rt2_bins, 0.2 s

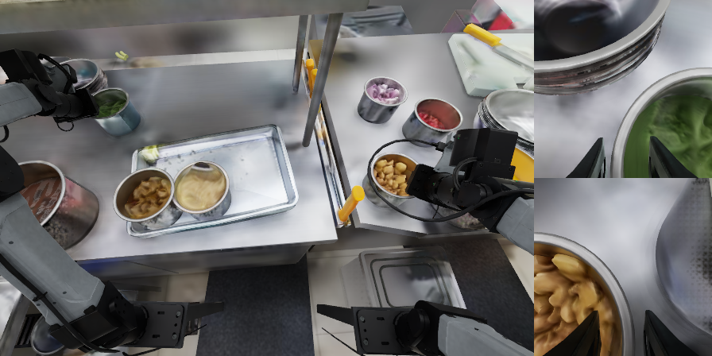R 297 -352 79, 52 -23 -83, -40 -92 0, 32. L 531 537 79, 65 24 -72, 35 -94 1, 32. Camera 56 0 551, 47 2 -88, 2 -100 -1

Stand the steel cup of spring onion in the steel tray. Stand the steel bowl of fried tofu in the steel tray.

0 127 128 127 129 129 128 182 128 128 128 128 128 128 183
